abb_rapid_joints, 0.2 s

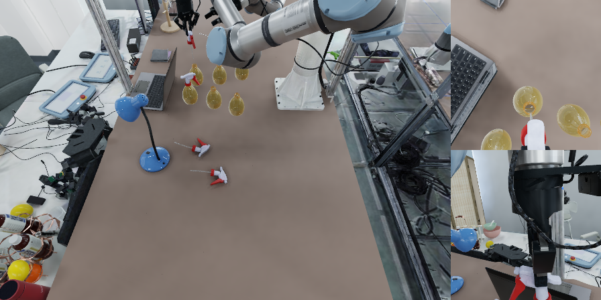R joints 25 -74 118 -38 57 40, 502 -132 359, 84 45 -31, 45 -89 -9, 88. L joints -45 -175 -58 -73 -121 7, 602 -94 320, -3 1 -100, -88 -48 2, 17. Camera 368 1117 1009, 3 -58 -82, -100 -3 -1
T_ROB_R: MoveAbsJ [24.8,-73.5,117.9,-37.7,56.6,39.6], vmax, fine, tool0;
T_ROB_R: g_MoveTo 87.6;
T_ROB_L: MoveAbsJ [-45.4,-174.7,-57.8,-72.6,-121.3,6.7], vmax, fine, tool0;
T_ROB_L: g_MoveTo 17.5;

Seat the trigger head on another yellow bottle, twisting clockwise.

T_ROB_L: MoveAbsJ [-44.6,-173.3,-59.4,-73.9,-119.7,4.8], vmax, fine, tool0;
T_ROB_L: g_MoveTo 0.0;
